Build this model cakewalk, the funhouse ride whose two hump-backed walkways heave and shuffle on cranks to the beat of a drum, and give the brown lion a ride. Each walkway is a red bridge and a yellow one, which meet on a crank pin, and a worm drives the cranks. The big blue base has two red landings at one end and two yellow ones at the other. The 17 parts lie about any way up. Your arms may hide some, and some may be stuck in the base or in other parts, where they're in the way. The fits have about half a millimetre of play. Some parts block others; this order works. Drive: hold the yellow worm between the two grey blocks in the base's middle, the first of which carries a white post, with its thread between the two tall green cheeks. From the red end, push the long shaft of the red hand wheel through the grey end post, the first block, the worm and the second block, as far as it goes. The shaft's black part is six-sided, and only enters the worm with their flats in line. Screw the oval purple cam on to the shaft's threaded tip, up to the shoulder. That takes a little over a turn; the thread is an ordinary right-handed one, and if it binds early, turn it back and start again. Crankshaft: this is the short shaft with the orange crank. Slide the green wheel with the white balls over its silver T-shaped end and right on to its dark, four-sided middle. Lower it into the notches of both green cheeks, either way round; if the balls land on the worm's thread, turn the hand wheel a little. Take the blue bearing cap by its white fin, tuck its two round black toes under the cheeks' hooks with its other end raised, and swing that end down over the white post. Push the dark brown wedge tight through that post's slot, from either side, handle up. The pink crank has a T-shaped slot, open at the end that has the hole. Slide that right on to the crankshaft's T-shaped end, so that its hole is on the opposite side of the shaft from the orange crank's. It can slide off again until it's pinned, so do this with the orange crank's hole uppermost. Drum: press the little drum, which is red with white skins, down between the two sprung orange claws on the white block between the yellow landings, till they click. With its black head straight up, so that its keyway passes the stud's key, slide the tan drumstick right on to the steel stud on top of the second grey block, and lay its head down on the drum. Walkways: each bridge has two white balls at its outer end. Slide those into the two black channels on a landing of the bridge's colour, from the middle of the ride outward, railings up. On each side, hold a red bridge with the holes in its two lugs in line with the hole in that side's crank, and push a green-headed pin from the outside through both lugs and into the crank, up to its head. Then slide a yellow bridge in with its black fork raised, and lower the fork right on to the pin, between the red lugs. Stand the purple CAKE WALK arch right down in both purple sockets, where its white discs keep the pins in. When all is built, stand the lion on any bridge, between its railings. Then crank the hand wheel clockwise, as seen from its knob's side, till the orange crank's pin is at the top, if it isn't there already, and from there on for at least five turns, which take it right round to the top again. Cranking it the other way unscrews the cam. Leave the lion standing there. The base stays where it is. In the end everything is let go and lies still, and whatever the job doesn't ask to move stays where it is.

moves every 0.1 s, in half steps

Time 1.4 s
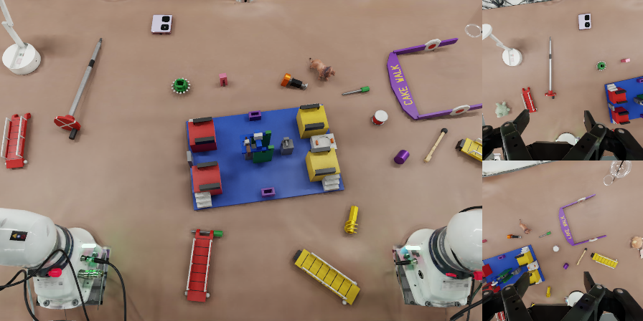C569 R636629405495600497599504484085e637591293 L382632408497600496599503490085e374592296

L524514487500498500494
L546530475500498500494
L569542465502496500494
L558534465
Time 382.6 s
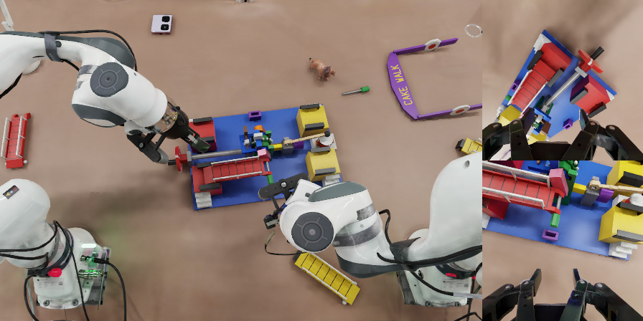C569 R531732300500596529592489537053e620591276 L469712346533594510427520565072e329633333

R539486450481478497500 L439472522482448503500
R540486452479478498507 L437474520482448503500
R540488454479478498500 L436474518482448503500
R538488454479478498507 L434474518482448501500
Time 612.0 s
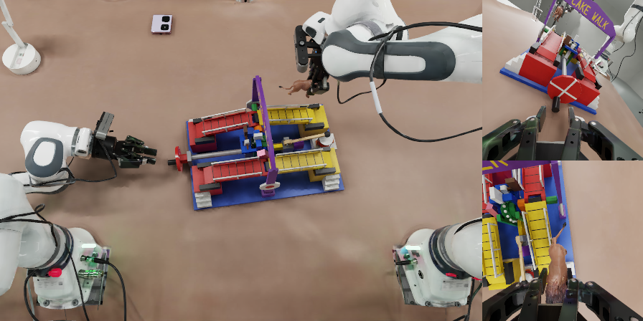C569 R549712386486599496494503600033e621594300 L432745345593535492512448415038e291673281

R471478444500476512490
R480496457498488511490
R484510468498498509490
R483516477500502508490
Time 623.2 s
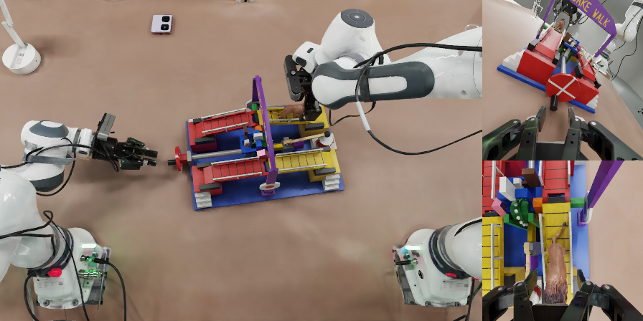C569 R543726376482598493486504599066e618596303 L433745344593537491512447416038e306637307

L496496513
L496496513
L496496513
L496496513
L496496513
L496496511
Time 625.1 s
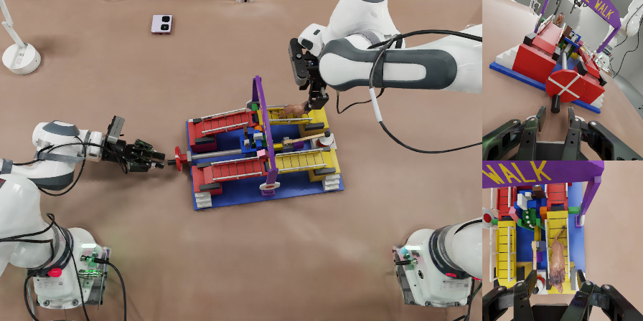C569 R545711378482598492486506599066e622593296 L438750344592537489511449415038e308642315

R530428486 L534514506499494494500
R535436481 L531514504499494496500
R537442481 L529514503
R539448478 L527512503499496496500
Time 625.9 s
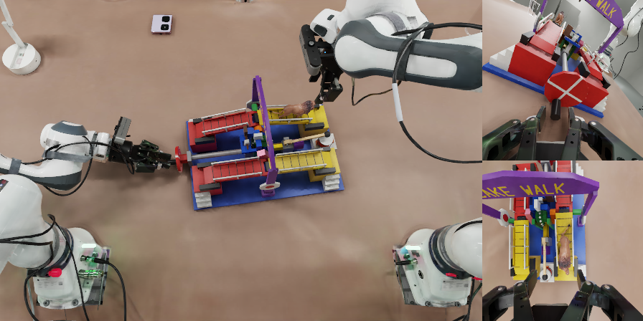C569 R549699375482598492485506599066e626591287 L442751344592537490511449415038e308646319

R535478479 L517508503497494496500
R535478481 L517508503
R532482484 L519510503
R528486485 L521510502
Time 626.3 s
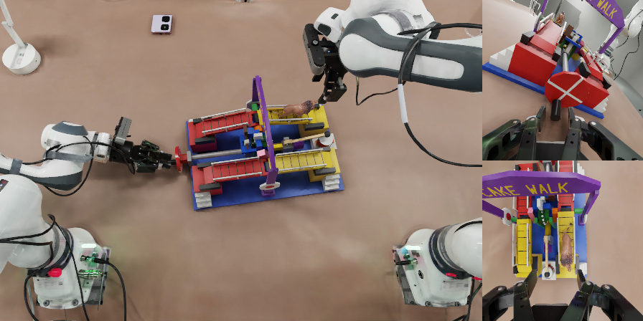C569 R551697374482598492485506599066e626590285 L443751344593536490511449415038e308647319

R524490487 L521510502
R522492488 L519508503
R522492488 L516508501
R522492488 L514508501
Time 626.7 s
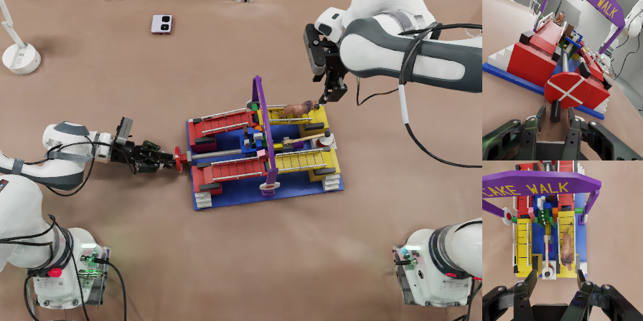C569 R551697374482598492485506599066e627590284 L444752344593536490511449415038e308648320

R522492488 L513508502
R522492488 L513508502
R522490488 L513508502
R519490490 L513506502
R513492492 L513506502
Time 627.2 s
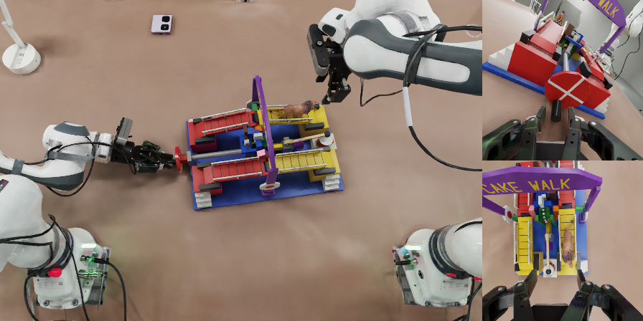C569 R553696373482598492486505599066e627590283 L444752344593537490511449415038e308649320

R507496493 L514504501
R503498495 L513504502
R502500498 L513504502
L510502500
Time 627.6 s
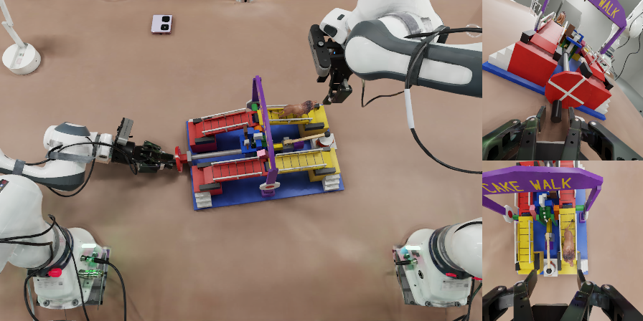C569 R554696373482598493486505599066e628590282 L444752344593536491511448415038e308650320

L510502500
L510502500
L510502500
L510502500
L510502500
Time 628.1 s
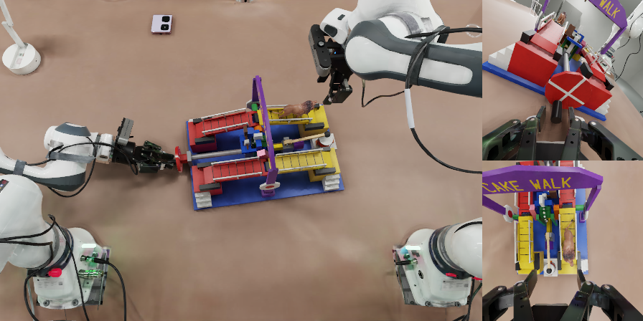C569 R554696373482598493486505599066e628590282 L445752344593536491512448415038e307651320

L508502500
L504500501
hold
hold
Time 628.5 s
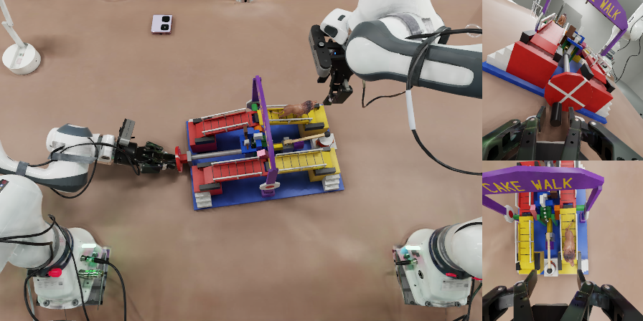C569 R554695372482598493486505599066e628590281 L446753344594534492512448416038e307654320

L496500501
L494500499
L496500499
L496500499
L496500499
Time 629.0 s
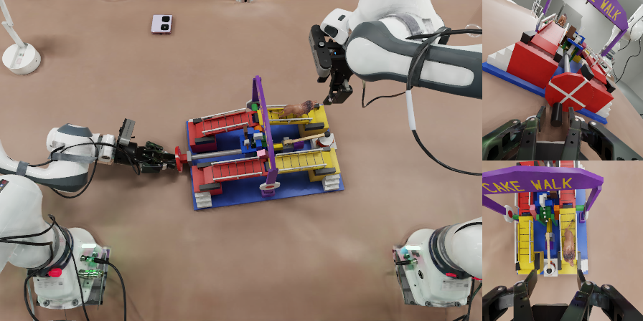C569 R554696372482598493486504599066e628590281 L446753344594534492512448416038e307654320

L496500499
L496500499
L496500499502502502462
L495500497502502502462
L495500497502502502463
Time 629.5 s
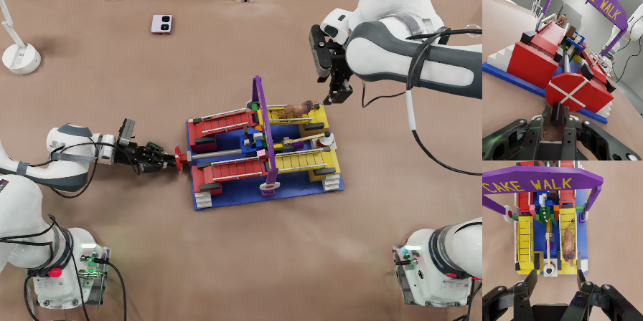C569 R554696372482598493486504599066e628590281 L446753344594534492512448415020e307654320

L495500497500502502477
L495498497500502502483
L495498497500502502483
L495498497500502502483
L495498497
L495498497
L495498497
L495498497
L495498497
L495498497
L495498497
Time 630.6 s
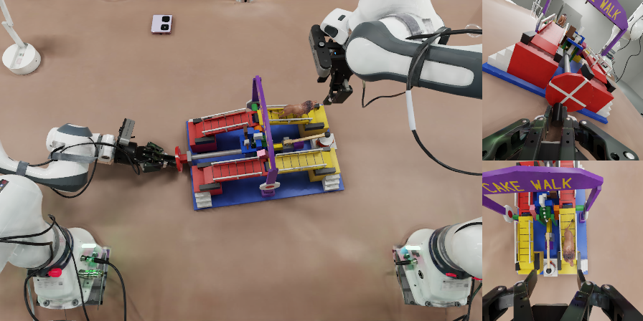C569 R554696372482598493486504599066e628590281 L446753344593535492512448415017e307654320

L495500497
L497500496
L497500494
L497500494
L497500494
L497500494
L497500494
L497500494
L497500494
L497500494
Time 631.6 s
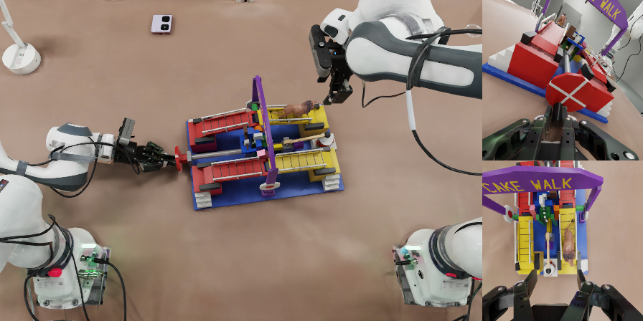C569 R554696372482598493486504599066e628590281 L446753345593535492512448415017e307653320

L495496515
L491494536
L491490549
L489486559
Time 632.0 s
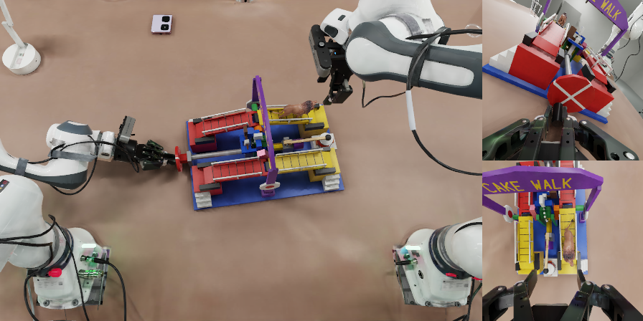C569 R554696372482598493486504599066e628590281 L445752346593535490511448416017e308651321

L489482551
L491482538
L492480524
L493478518
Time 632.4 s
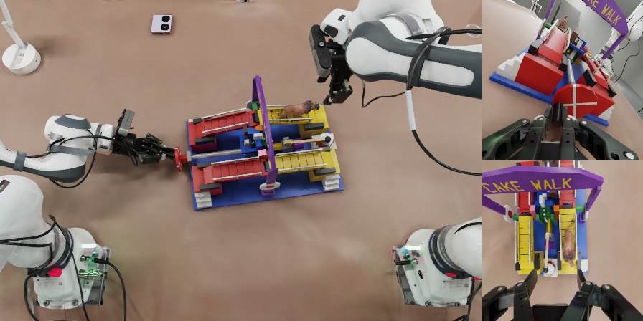C569 R554696372482598493486504599066e628590281 L445749350593536489510448415017e310646321

L494468513
L495458507
L497450496501494496490
L499448484499494496490
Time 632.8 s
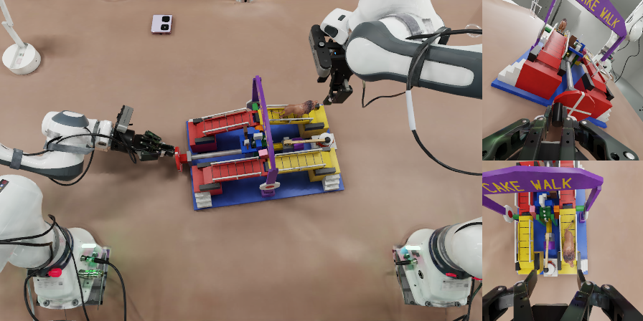C569 R554696372482598493486504599066e628590281 L445745351592537490511449415017e310643320

L502452465499494494490
L503458451499496496490
L505470438497496496490e481494463
L505478432
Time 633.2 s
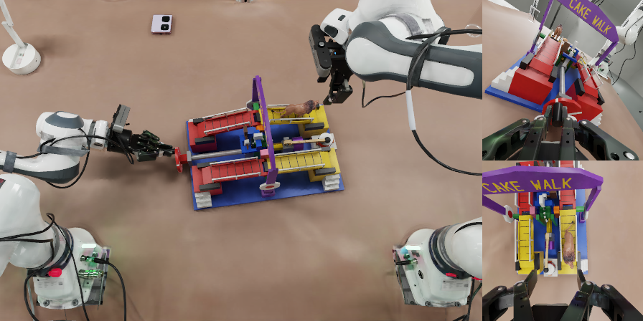C569 R554696372482598493486504599066e628590281 L445739347593536490511449415017e308641315

L505490430
L506498434
L505504448
L502504467504494499490
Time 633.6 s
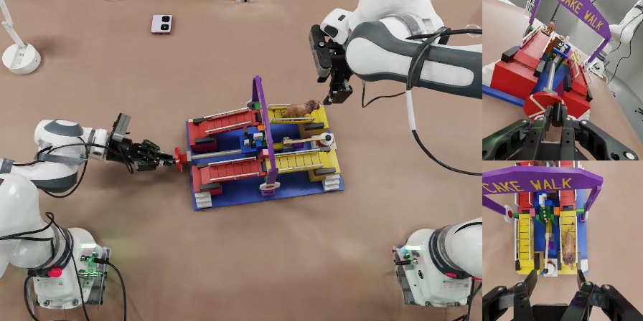C569 R554696372482598493486504599066e628590281 L446739339593536489510447416017e307640313

L501504471504494497490
L500504467504494497490e486520490
L500506469503494495490e486522492
L500508469501496496490
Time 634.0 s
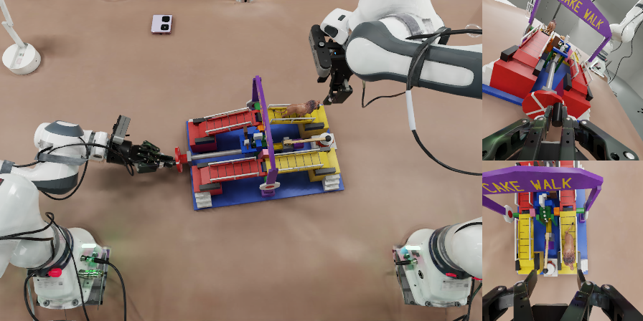C569 R554696372482598493486504599066e628590281 L447739339593536490511448415017e307641313

L500514469
L501520471
L499530476
L500540480
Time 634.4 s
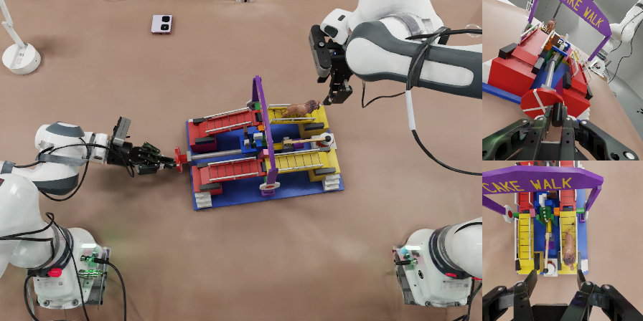C569 R554696372482598493486504599066e628590281 L447740337593536490511448415017e307642314

L498548488
L497554496
L495556515504496497490
L494556532504496499490
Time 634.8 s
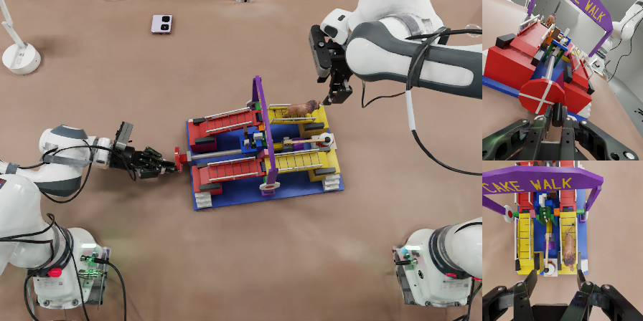C569 R554696372482598493486504599066e628590281 L447745336593535488510446416017e308645317

L491552549506494499490
L488548565506494499490
L488540576508494499490e516514530
L486534586508492499490e517508527
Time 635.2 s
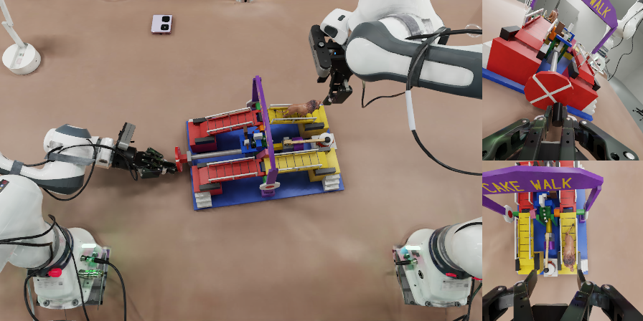C569 R554696372482598493486504599066e628590281 L447749337593535487509445417017e310646321

L484526590508492499490
L485516594510492498490
L485508594510490498490
L485502592509490496490
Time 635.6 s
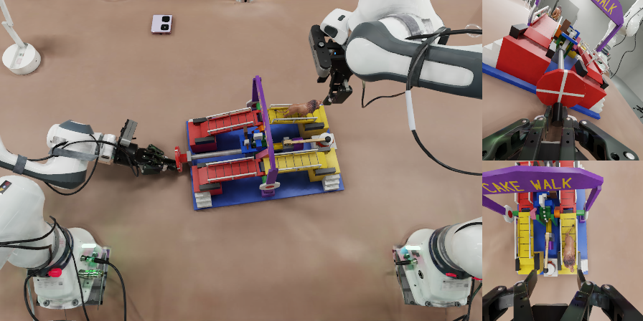C569 R554696372482598493486504599066e628590281 L446752341592537486509446416017e313645324

L486494586507490495490
L488488578505490495490
L489482563503490493490
L491480549501492496490
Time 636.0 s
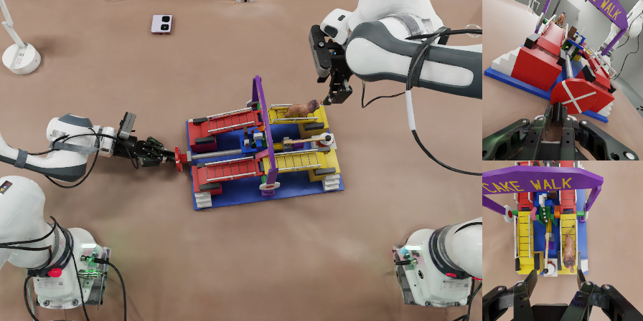C569 R554696372482598493486504599066e628590281 L445751348592536488509448415017e314643325

L493478536501492496490
L493474528501492496490
L496466521501492496490
L497458515499492496490
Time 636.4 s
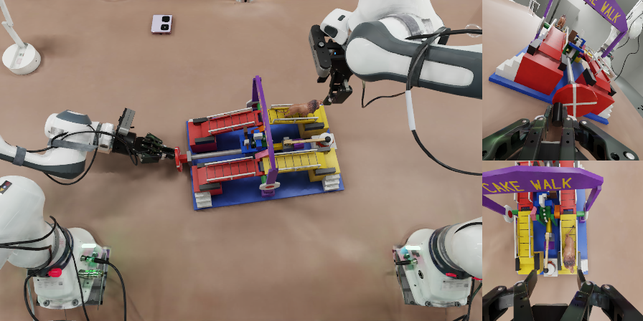C569 R554696372482598493486504599066e628590281 L445749350592537488509449415017e315640324

L496464511499492496490
L497472507499492494490
L497480505499492494490
L496484503499492494490
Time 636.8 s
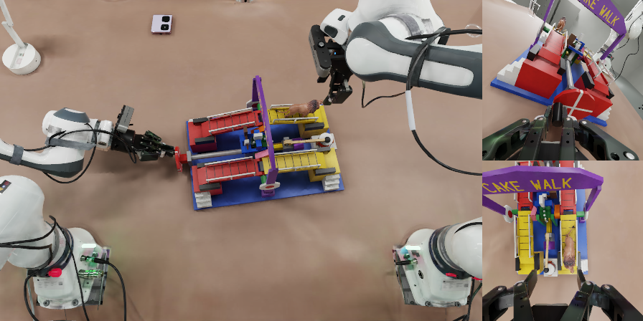C569 R554696372482598493486504599066e628590281 L445747350592538488510449414017e315638322

L496486503497492494490
L496486503497492494490
L496486503499492494490
L496486503499492494490
L496486503499492494490
L496486503499492494490
L496486503499492494490
L496486503499492494490
L496486503499492494490
L498474500499492494490
L498464498499492494490
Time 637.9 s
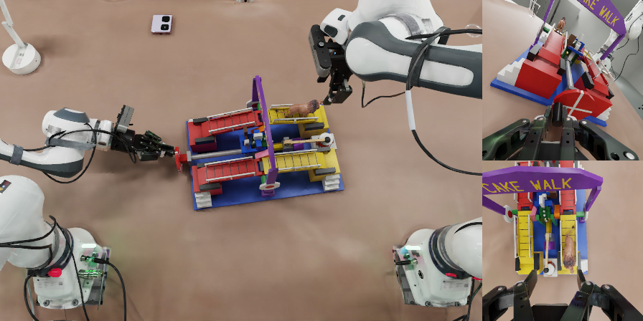C569 R554696372482598493486504599066e628590281 L445746350592537489510449414017e314638322

L500454488499492494490
L501448475497492494490
L503454461497494494490
L504460446497494494490
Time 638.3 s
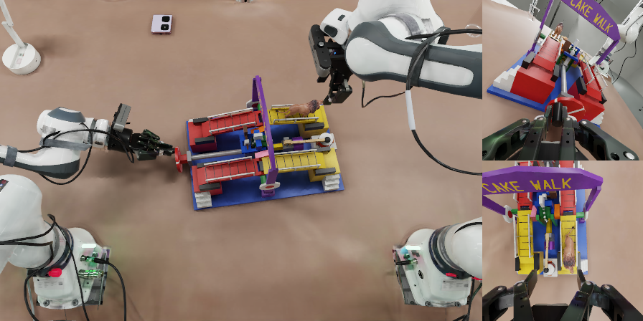C569 R554696372482598493486504599066e628590281 L445740348593536490510449414017e313635318

L505472440497494496490
L507482438497494496490
L506490444e481508477
L502494459502494498490e483512483
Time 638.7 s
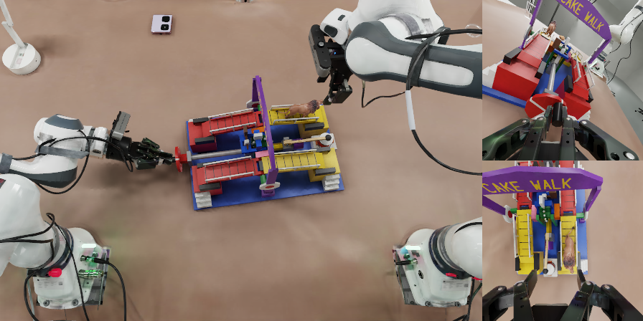C569 R554696372482598493486504599066e628590281 L446738340592536489510447416017e312634315

L502494467504494497490
L503494463503496495490
L503496461503496495490
L504496457501496494490
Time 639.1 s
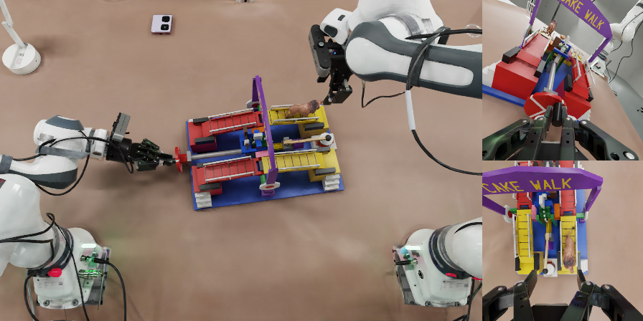C569 R554696372482598493486504599066e628590281 L446738340592537489511448415017e312634315

L504500457501496494490
L504502458501496494490e480524492
L503508461501496494490e483526495
L503514463501496494490
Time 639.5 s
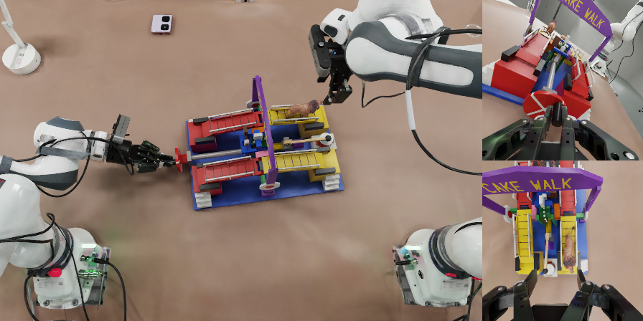C569 R554696372482598493486504599066e628590281 L446739339592537490512449415017e312634315

L502524467499498494490
L501532475501498494490
L501540482501498494490
L499548492501496496490
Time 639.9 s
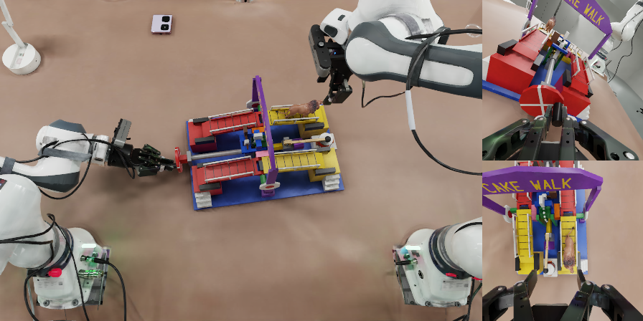C569 R554696372482598493486504599066e628590281 L447742336593536489511447416017e312637317

L496550511
L495550527504496497490e504538532
L492546546504496497490e510528533
L489542563506496499490
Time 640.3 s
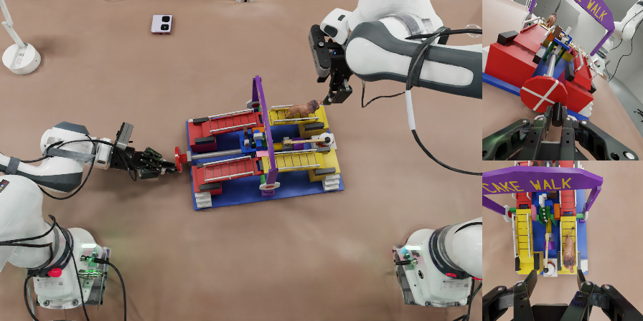C569 R554696373482598493486504599066e628590281 L447746336593535488510445417017e313639321

L488534576508496499490
L488526586508494499490
L487518592508492499490
L486512598508492499490
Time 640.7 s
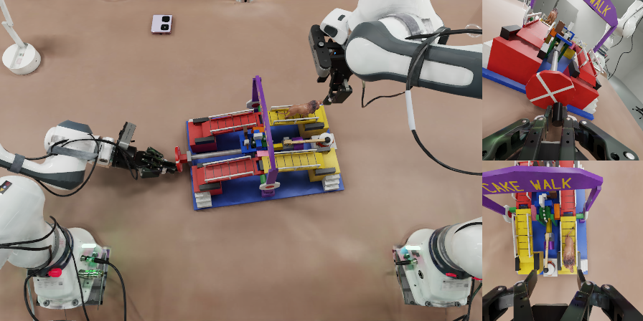C569 R554696373482598493486504599066e628590281 L446750338592536486508446416017e315639324

L484506601508490499490
L485500603507488497490
L485494605507488497490
L485488605507486495490
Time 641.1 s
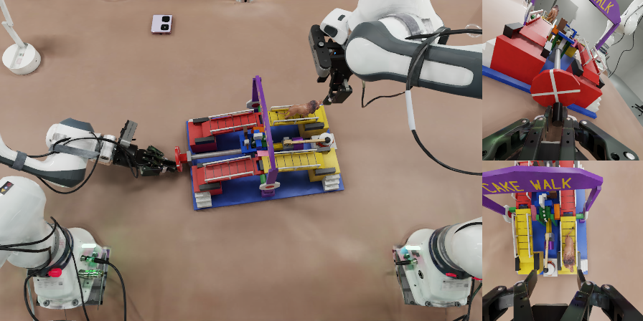C569 R554696373482598493486504599066e628590281 L446751339592537484508446416018e317638326

L485482603507486495490
L484476601507486495490
L486468598507486493490
L486460596509484492490
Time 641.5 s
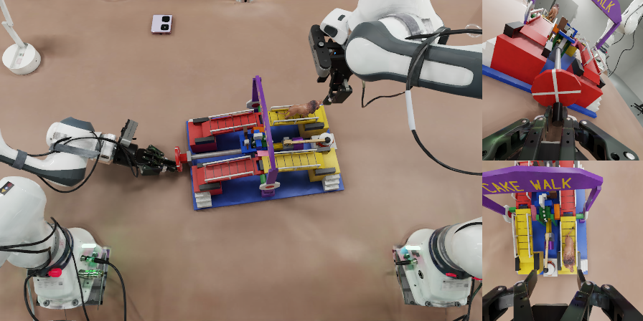C569 R554696373482598493486504599066e628590281 L446751339591538484508445417017e318637326

L487448594509484492490
L486436590509484492490
L486438590509484492490
L488438590508484490490
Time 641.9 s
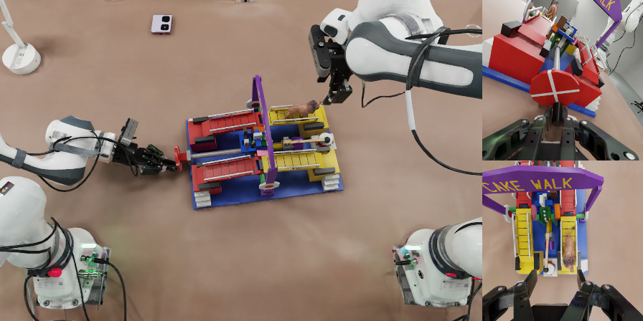C569 R554696373482598493486504599066e628590281 L446750339590540483508446416018e320635326

L488442590508482488490
L490444587508482486490
L490446589507480484490
L491448591507480484490
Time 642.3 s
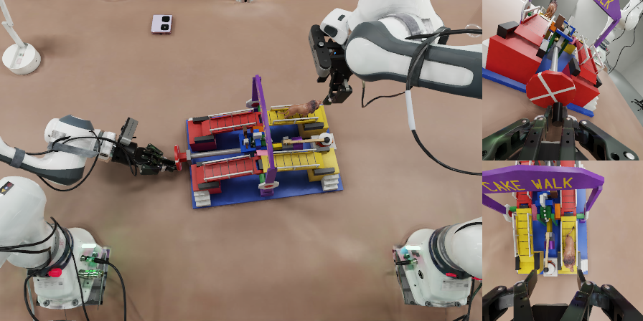C569 R554696373482598493486504599066e628590281 L446749339590541482508446416017e320633325

L491450593507480484490
L491452593507480484490
L491452593507480484490
L491452593507480484490
L491452593507480484490
L491452593507480484490
L491452593507480484490
L500500500500500500490
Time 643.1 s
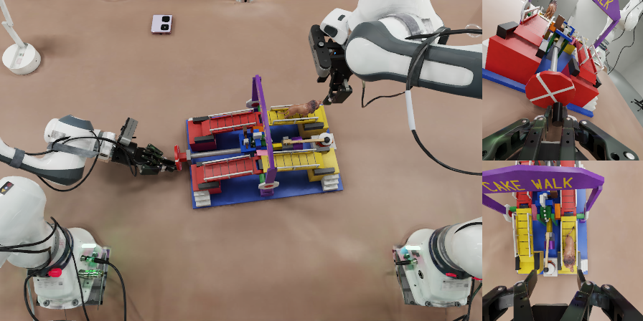C569 R554696373482598493486504599066e628590281 L446749339590540482508446416017e320633325

hold
hold
hold
hold
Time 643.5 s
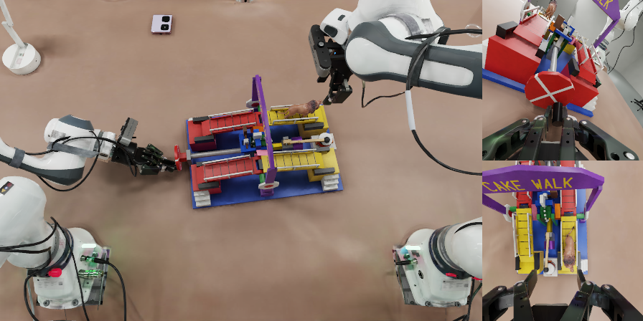C569 R554696373482598493486504599066e628590281 L446749338590541482507446416017e320633325

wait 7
L499506516504490491490
L496512533507480484490
L494514552507480484490
L491516573505482485490
L491516581504482489490
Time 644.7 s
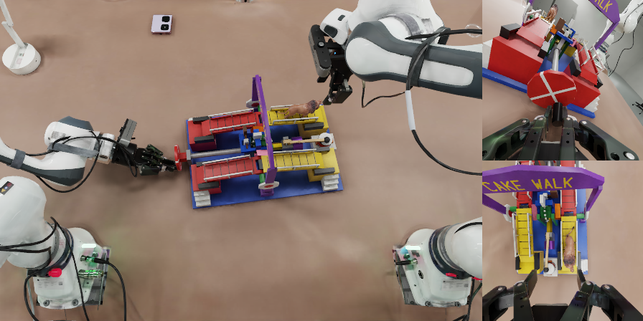C569 R554696372482598493486504599066e628590281 L446750339591538484508446416017e319635325

L490516587504486491490
L489512592507486493490
L488510596507488493490
L488506596507488493490
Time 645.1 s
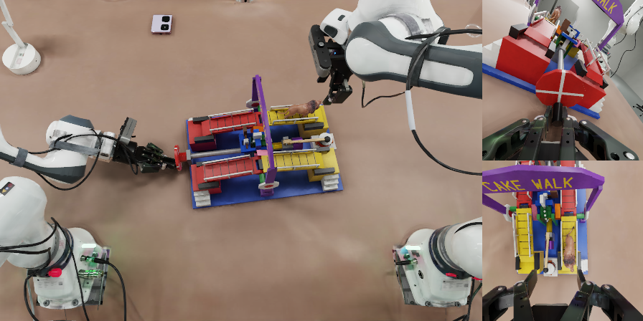C569 R554696372482598493486504599066e628590281 L445752342592537485508446416017e319637327

L489502592507488493490
L490496585505488493490
L491494569503490493490
L493496550501492494490
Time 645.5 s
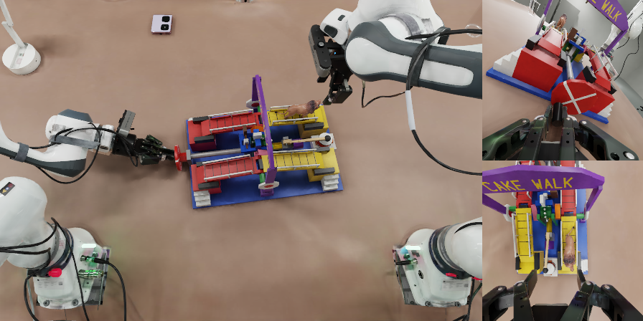C569 R554696372482598493486504599066e628590281 L444751349592536488509448415017e320637327

L494500544501494496490
L494498542501494496490
L494496542502494498490
L495492540502494498490
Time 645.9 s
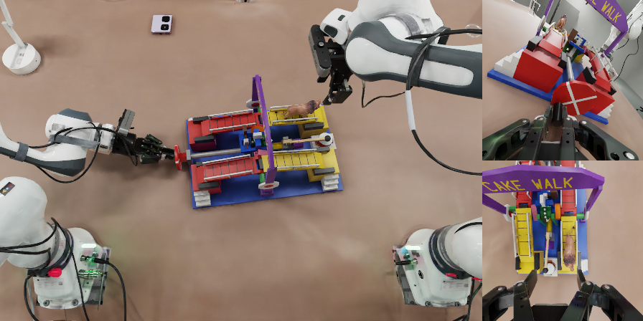C569 R554696372482598493486504599066e628590281 L444751350593536488509448415017e320636327

L494488536502494498490
L496482531502494498490
L497476525502494498490
L497470519502494498490
